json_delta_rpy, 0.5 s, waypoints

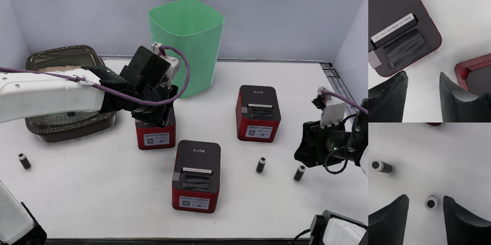R 228 -315 109, 71 30 -64, 33 -94 -7, 42. L 307 48 147, 66 -28 -70, -41 -91 -2, 34. Camera -243 3 699, 69 -2 -72, -1 -100 2

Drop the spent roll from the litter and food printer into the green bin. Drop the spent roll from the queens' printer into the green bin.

{"right": {"position": {"x": -25.1, "y": -10.6, "z": -16.4}, "rotation": {"roll": -4.4, "pitch": 2.7, "yaw": -8.6}, "grip": 0.47}, "left": {"position": {"x": -11.1, "y": 69.6, "z": 2.3}, "rotation": {"roll": -1.2, "pitch": -1.1, "yaw": 6.8}}}
